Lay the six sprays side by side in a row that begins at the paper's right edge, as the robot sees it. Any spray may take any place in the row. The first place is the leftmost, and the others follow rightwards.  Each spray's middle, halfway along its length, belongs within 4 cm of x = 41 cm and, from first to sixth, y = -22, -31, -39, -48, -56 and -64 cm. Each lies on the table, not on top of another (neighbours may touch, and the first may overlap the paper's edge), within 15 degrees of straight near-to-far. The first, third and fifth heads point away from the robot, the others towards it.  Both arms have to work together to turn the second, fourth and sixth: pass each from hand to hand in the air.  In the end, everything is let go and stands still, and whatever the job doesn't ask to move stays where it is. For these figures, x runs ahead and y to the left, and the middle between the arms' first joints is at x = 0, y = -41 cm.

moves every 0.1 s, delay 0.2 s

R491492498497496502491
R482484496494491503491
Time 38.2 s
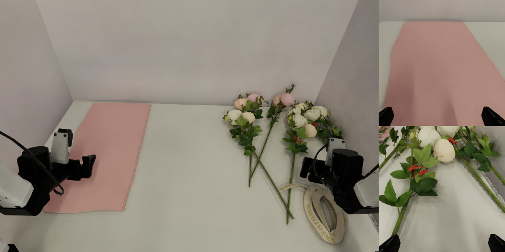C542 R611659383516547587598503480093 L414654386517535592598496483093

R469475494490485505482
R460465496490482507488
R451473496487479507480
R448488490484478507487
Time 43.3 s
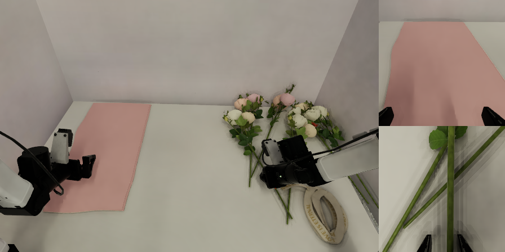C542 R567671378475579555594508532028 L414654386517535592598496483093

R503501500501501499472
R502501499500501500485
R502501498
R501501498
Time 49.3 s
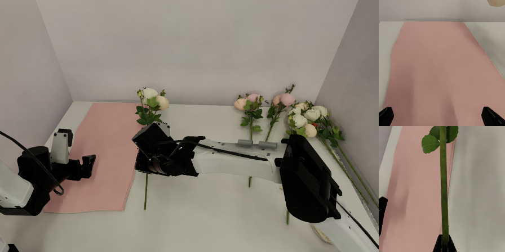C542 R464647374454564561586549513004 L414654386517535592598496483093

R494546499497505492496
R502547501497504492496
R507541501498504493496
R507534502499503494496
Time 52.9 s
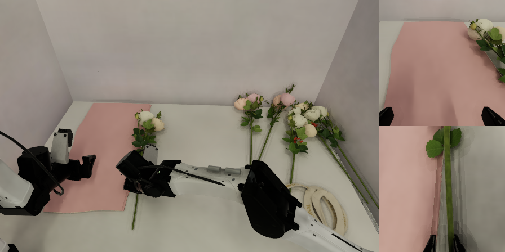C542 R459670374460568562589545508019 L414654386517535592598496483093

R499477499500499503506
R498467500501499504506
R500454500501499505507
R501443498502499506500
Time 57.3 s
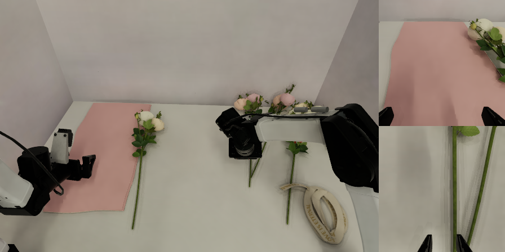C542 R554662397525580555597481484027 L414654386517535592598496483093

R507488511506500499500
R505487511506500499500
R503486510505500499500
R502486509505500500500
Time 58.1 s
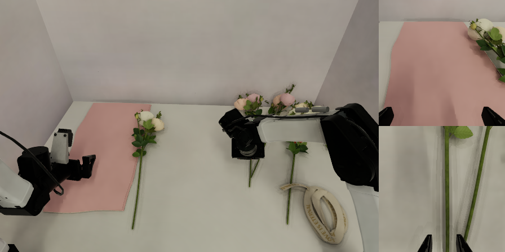C542 R557663398527579555596479483027 L414654386517535592598496483093

R500488506504500501500
R500490504503500501500
R499491503
R499492501
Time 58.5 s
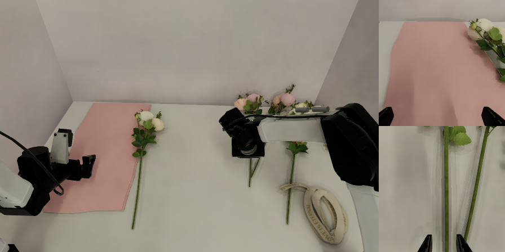C542 R557662400527577557596479483027 L414654386517535592598496483093

R499493501
R499494500
R499497500
hold
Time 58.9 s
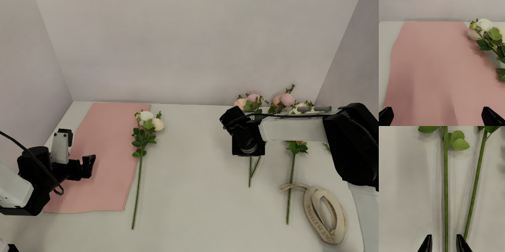C542 R557659401526576559596480483027 L414654386517535592598496483093

R500502499
R500502499
R500502499
R500502499
R500502499
R500502499
R500502499
R500502499
R504510503
R507518506499501500500
R510527510
R512534512
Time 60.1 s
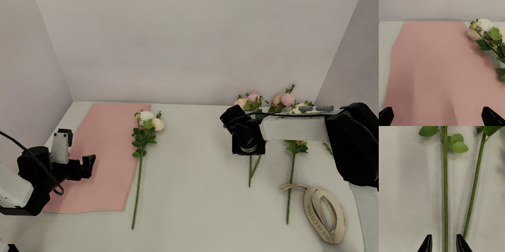C542 R557659401526576559596481482027 L414654386517535592598496483093

R509539510497499499500
R505541506496498499500
R501536502496498500500
R498531500496498500500
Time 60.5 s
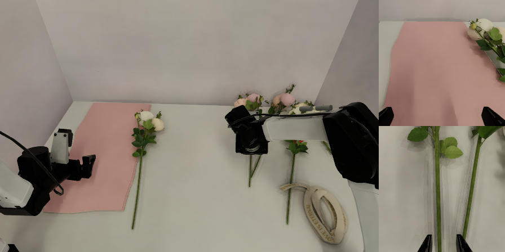C542 R561664405528575560596480480027 L414654386517535592598496483093

R498526500497498501500
R498526499496498501500
R498524498496498501500
R498524498496498500500
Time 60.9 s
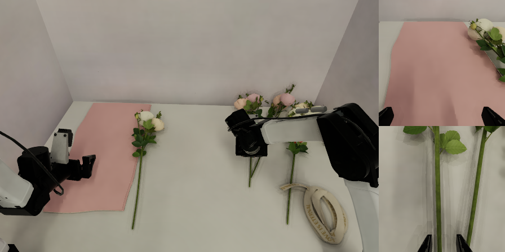C542 R562666405528575560596481480027 L414654386517535592598496483093

R498524497495498500500
R498524496495498500500
R499523496495498500500
R499523496495498500500
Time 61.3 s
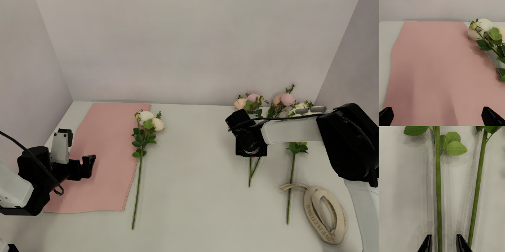C542 R562666406528575560596481480027 L414654386517535592598496483093

R499521496496498500473
R499514497497499500473
R499505499499500501485
R500502499
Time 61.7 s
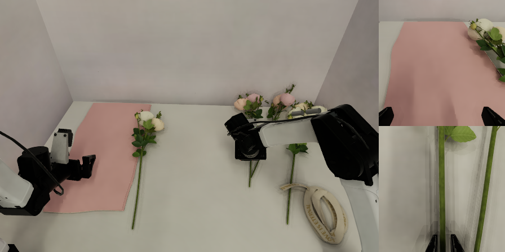C542 R561671405527577558596480482004 L414654386517535592598496483093

R500502499
R500502499
R493495500502500500496
R488488502506500499496
R482474501508500499496
R479461500511501498496
R478445497512501498496
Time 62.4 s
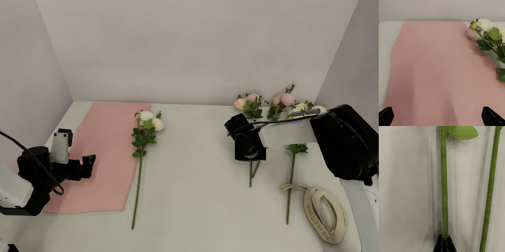C542 R561671405527577558596480483004 L414654386517535592598496483093

R481428495513502498496
R489429501513504499496
R493420503514505501496
R494418503515505501496
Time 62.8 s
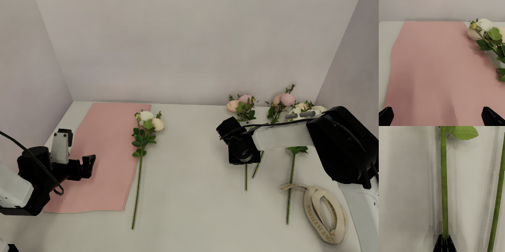C542 R554667400527576559596477487004 L414654386517535592598496483093

R497431502513505501496
R497442502512504500496
R499452504511504501496
R501458506510504500496
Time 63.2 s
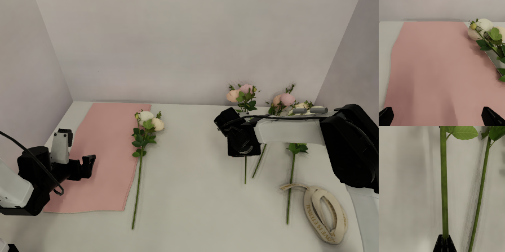C542 R553657400527574562596478485004 L414654386517535592598496483093

R500458507510504501496
R499458507511504501496
R499460507511503502496
R500468505509503501496
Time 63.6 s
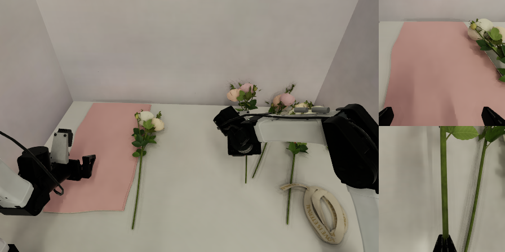C542 R553655400528573562596477483004 L414654386517535592598496483093

R500482503505502501496
R501497502
R501508499
R501511498497499498496
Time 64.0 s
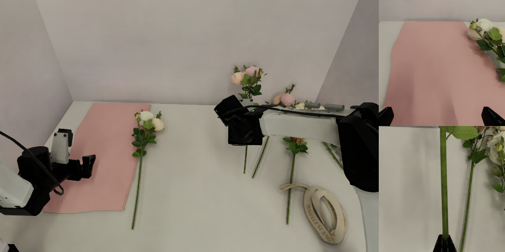C542 R552644402528567569596482478004 L414654386517535592598496483093

R501510498497499499496
R501510498
R501510498
R501510498
R500509498
R500509498
R501509498
R496507495499494497496
R492504492500489495496
R485497489502482494496
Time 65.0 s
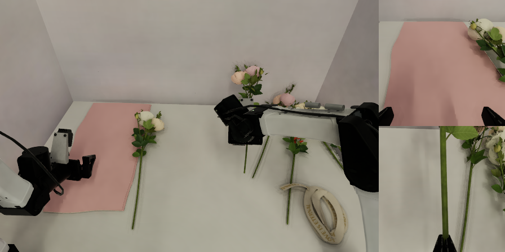C542 R553645401529567568596480479004 L414654386517535592598496483093

R476484489506477495496
R470470490509473497496 L508491498498505503500
R467458493512472499496 L517483496496510505500
R466455496513472500496 L527472494495515508490
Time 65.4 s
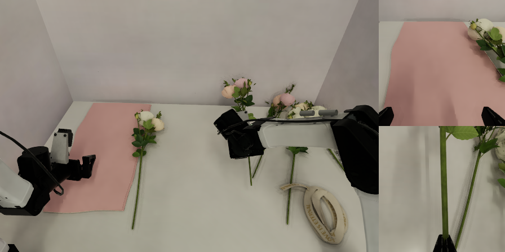C542 R552653394525568569595468497004 L414654386517536592598496483093

R467459496512473500496 L536463495495520510490
R472466498510478501496 L532476494493518509494
R473470496509478500496 L532486489489519510495
R472471495509478500496 L532491485486520511495
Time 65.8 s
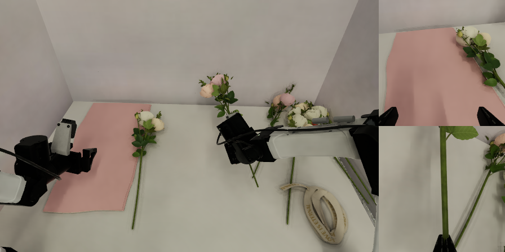C542 R546648391511564576591463518004 L421641386526535590596504471084

R475471495509480501496 L529492486487518510500
R472470494509479501496 L532480487490520510494
R470469493510477502496 L533478486490521510494
R473470494509480503496 L529483486490518509500
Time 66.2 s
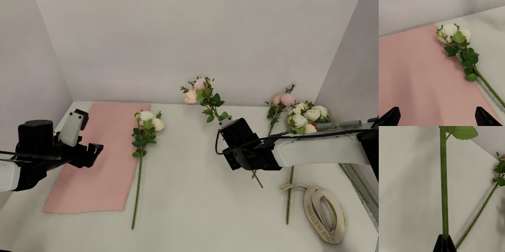C542 R542647388501562578584457533004 L428636384535546582590509457078

R472471492509479502496 L531479485490520509494
R470470492509477502496 L532478482490520510494
R472470493509480503496 L528480483491518509500
R471470491509478502496 L531478483491520509494
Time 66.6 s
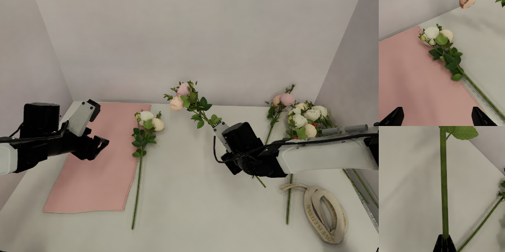C542 R537647385490561579575453546004 L436629383542555572581513443069

R469469490509477502496 L531483482489521511494
R472470491509480503496 L527489483489518509500
R471470489509478503496 L534491482489520510494
R469470488509476502496 L537496478487521511495
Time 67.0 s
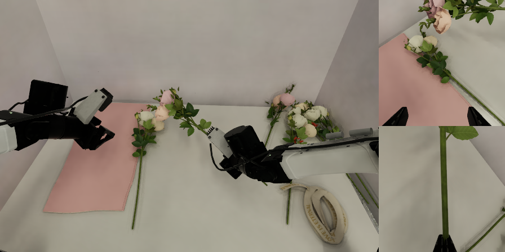C542 R533647381479561577563448558004 L445619382548561562569517430063

R473470491509479503496 L532499481488518509500
R471469489509478503496 L535500481489519509494
R470469488509477503496 L535504479489519510494
R472470489508479503496 L533503481490517509500
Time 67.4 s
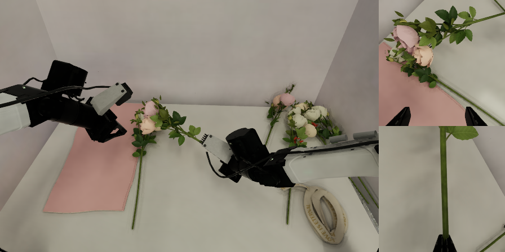C542 R529646378469561573550445567004 L455616379551570550556517419057

R471470487508477503496 L538502481491519509494
R470470486509476503496 L536502479490519511494
R473470487508478504496 L530501482491516509500
R471469485509477503496 L534502481491518510495
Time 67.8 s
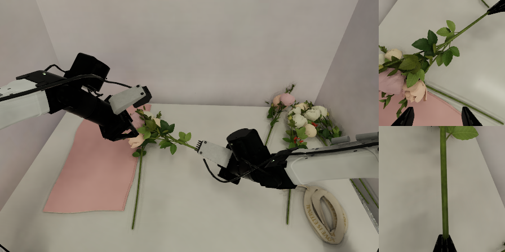C542 R524646375460562568534441573004 L466615376553577536540515410048

R470469484508476503496 L532506479490518512495
R472469486508478503496 L528504482491516510500
R474469487508480504496 L526510481491516511494
R476469489507482504496 L518516480491515511494
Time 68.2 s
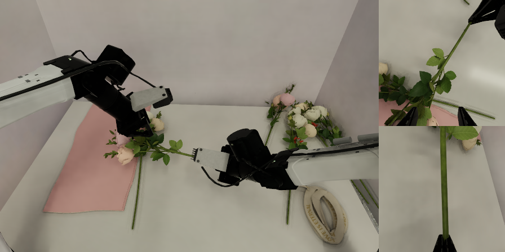C542 R520646371451562561518439577004 L479614375551582523524513404043

R477468490507483505496 L516515482491515510500
R478468491506486506496 L513514484493513509500
R480468493505489507496 L509514484493511508500
R482467496505492507496 L506512485494509506500
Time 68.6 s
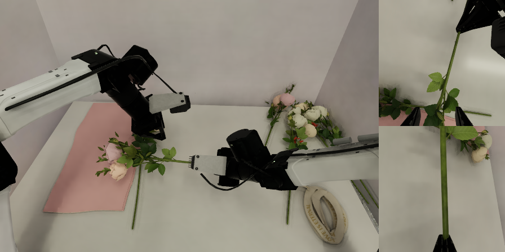C542 R518646369446563556507437577004 L486618373547587513511509401038

R484467497505493508496 L505511487494508505500
R485466499505494508496 L504511488495508505500
R485466499505495509496 L505510489495508504500
R485466500505495509496 L506510488495508504500
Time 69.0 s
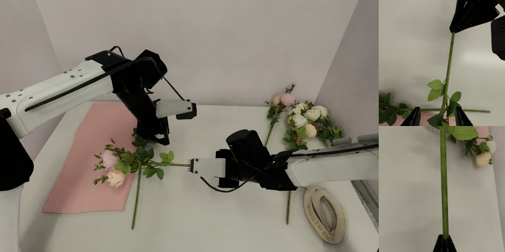C542 R517647368445564554503437577004 L487621371543590508505506400038

R486468500504496509496 L506509488495507504500
R488474501504497507496 L505507488495506503500
R492485501502498504496 L503505489496505502500
R497496501 L501503489496504502500
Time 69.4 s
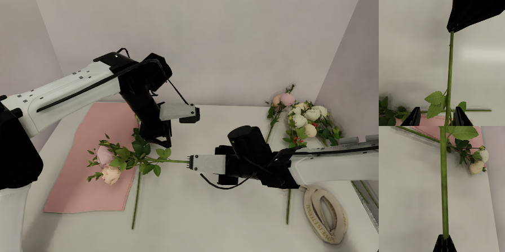C542 R514639368440558554505435576004 L489623371541591505500505400038

R500502501 L501502490496503501500
R501503502 L501502490496503501500
R501503502 L501502490496503501500
R501503502 L502501491497503501500
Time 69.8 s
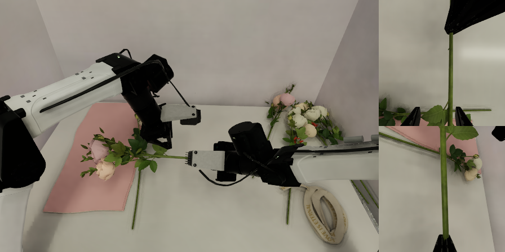C542 R513637367438557554505434575004 L489623371541591504499505400038

R501503502 L502501493497502500500
R501503502 L502501495
R501503501 L500500497
R501503501
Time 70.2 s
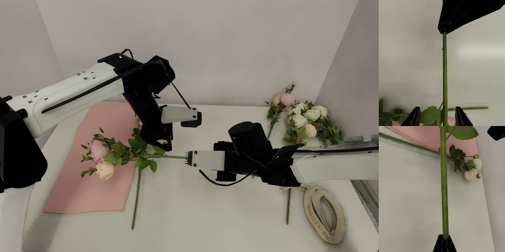C542 R513637367438557554505434575004 L489624369540592501497502400038

R501503501
R501503501
R500503501
R500503500 L502509499501499500493
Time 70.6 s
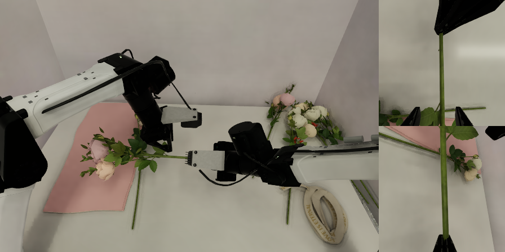C542 R513637367438557554505434575004 L489624368540591500497501400038

R500503500 L504518497501498500493
R501503501 L506527497502498499494
R501503501 L508527497503497498500
R500503501 L509515503506497496500
R500503500 L508504507508497495500
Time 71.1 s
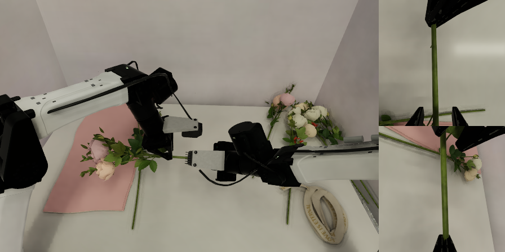C542 R513637367438557554505434575004 L489635365537593495496496400030

L506495509508497495500
L503493508508497495500
L501491506507498496500
L500490505506498497500
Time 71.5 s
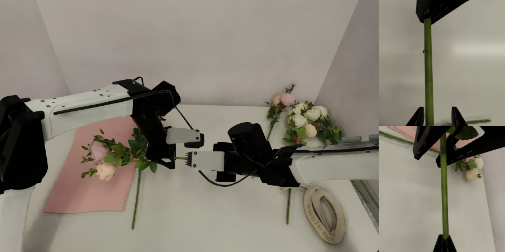C542 R513638368438557554504434575004 L491640366538592497497498400030

L500488505506498497500
L500487505505498498500
L499487504505498498500
L499487504505498498500
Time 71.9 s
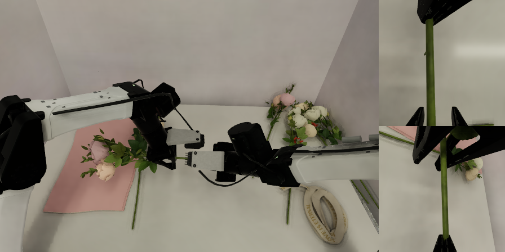C542 R513638368438557554505434575004 L491641366539592498497499400030

L499487504505498498469
L499488503504498498469
L498492503503498499484
R502501500 L500495501
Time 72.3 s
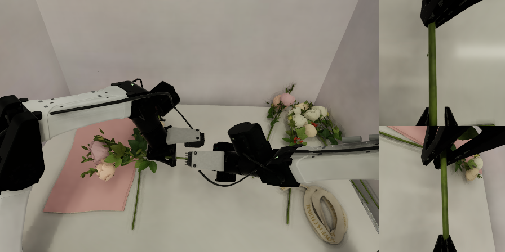C542 R512638367437557553504434575004 L491639367540592501498502400004

R502503499 L501496500
R502503499 L501497500
R502503499499501499520 L501497500
R502503499499501499521 L501497500
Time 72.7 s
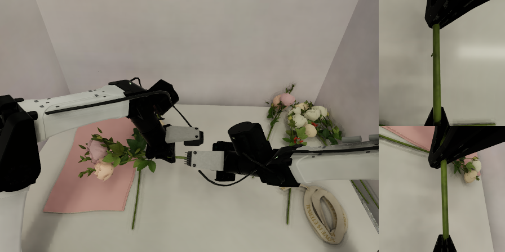C542 R512637368437556554504433575004 L491638367540592502498503400004

R503503499499501499518 L501498500
R502503499
R502502499 L500506499
R501502499 L500507499
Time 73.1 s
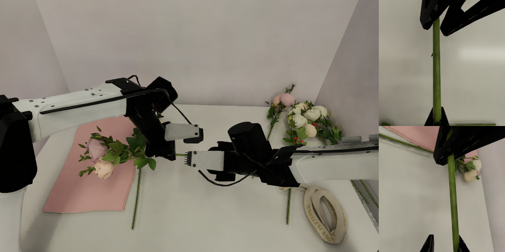C542 R512637368437556554505434575023 L491636367542591504499505400004

R501502499 L500507499
R505495495500500501500 L500507499
R509489492502500502500 L500507499
R515480487503500504505 L499506502496495501496
R520472482505500505505 L498506505494489500496
R521463481505500506506 L496506509492482500496
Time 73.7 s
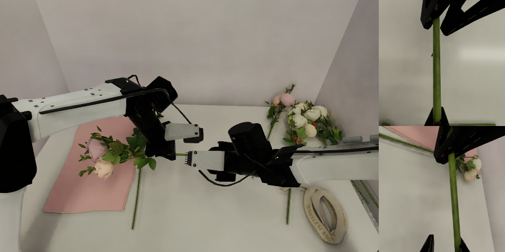C542 R513637367437556554505434575025 L491636367542591503499504400004

R519459482506500507500 L495505513490477499496
R519461486504502506500 L496504515489474498496
R520467487501503505500 L495504519488472497496
R524483493496508504500 L495502521488470496496
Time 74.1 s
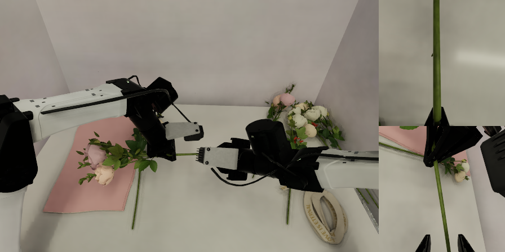C542 R519624362434548558511430571030 L491637367542591503515496401004

R528496498492513505500 L496499522489470495496
R533510504489518507500 L498497522490470494496
R537519508488522508500 L499496523491470493496
R540522511487524509500 L499497523491470492496
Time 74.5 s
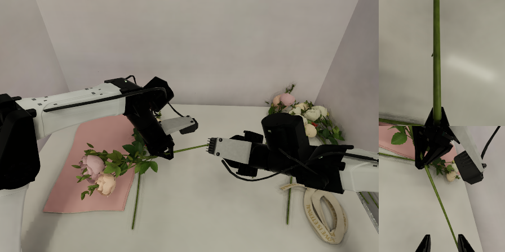C542 R524619361436547561520434572030 L489638370543590504541485410004

R540518512488525511500 L498498523491470491496
R539513512488526512500 L497499522492470491496
R539512512489526513500 L496501520491470491496
R539512512489526513500 L495499519492470491496
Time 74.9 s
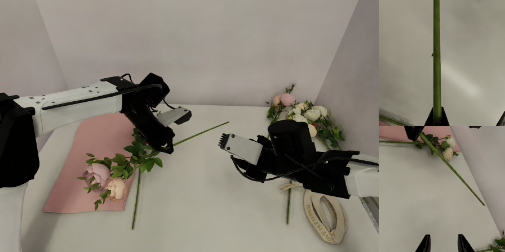C542 R536626364449552568542446573030 L488638375547588509562474426004

R540514511488526513500 L496493521494470490496
R541515511488526512500 L495490522496470489496
R540515510488526512500 L495486523498469489496
R540516509488525512500 L494482524501468490496
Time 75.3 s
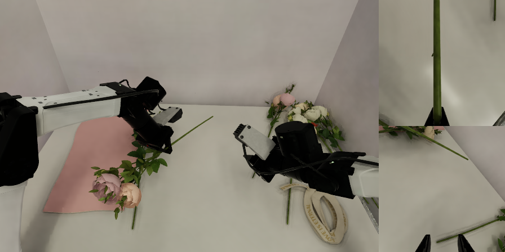C542 R546630368461555573565460565030 L487642378548587512577464448004

R540518508488525511500 L494480527503468491496
R540519508488525511500 L493480529504467492496
R539520507487525511500 L492482530505466493496
R539522507487525511500 L491487528505467494496
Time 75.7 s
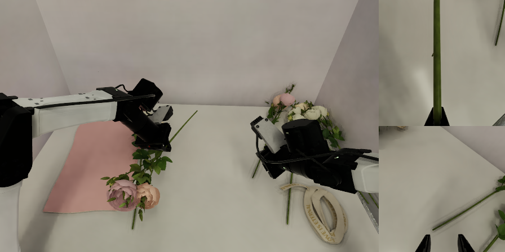C542 R558633372473560575583474550030 L487641381549584522586457472004

R538523508486525510500 L490490527505468495496
R536524509486524510500 L490504526506474495496
R534522510486524510500 L492515524506479496496
R522511508491517508500 L494512519507486497496
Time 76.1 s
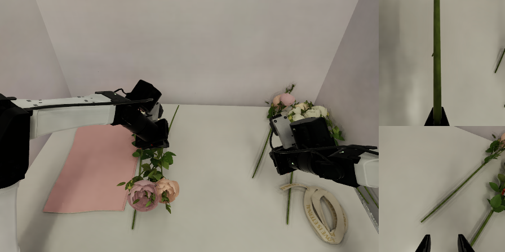C542 R570640374486568572595488530030 L485643386544583534589454497004

R516508508493514508500 L496517518507490498496
R513508507494513508500 L498525519507493498496
R514512508493514508500 L497536517506495499496
R517518508491516509500 L497547516505496500496
